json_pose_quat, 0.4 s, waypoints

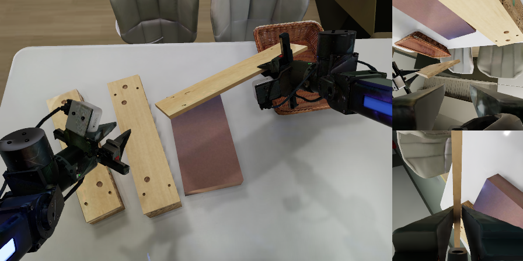R 530 -225 236, 68 42 -59, -59 -15 -79, 8. L 426 114 273, 61 -63 -48, 65 74 -15, 35. Camera 173 13 800, 38 -8 -92, -21 -98 0
{"right": {"position": [0.530, -0.225, 0.236], "rotation": [0.412, -0.737, 0.504, -0.183], "gripper": 0.008}, "left": {"position": [0.426, 0.114, 0.273], "rotation": [0.453, 0.269, 0.816, -0.238], "gripper": 0.035}}

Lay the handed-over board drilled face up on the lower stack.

{"right": {"position": [0.519, -0.182, 0.244], "rotation": [0.345, -0.733, 0.558, -0.180], "gripper": 0.000}, "left": {"position": [0.425, 0.113, 0.273], "rotation": [0.478, 0.463, 0.735, -0.130], "gripper": 0.034}}
